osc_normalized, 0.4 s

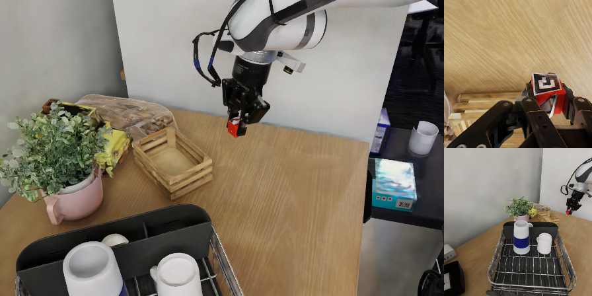R 648 -304 103, 16 19 -97, -76 65 0, 30. Camera 477 502 736, 19 -74 -64, -97 -25 0

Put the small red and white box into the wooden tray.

[0.529, 0.296, -0.063, -0.018, -0.046, -0.458, 1.00]
